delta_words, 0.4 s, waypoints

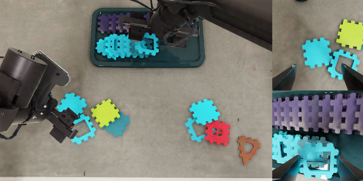R 29 661 389, -30 94 16, 95 30 0, 52. L -154 646 223, 27 91 31, 76 0 -65, 64. Camera 701, 0 93 37, 100 0 0

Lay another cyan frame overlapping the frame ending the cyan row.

R right 2 down 15 away 1 tipnear 1 tipright 1 close 11 L right 18 down 32 away 25 tipaway 6 ccw 10 tipright 3 open 1
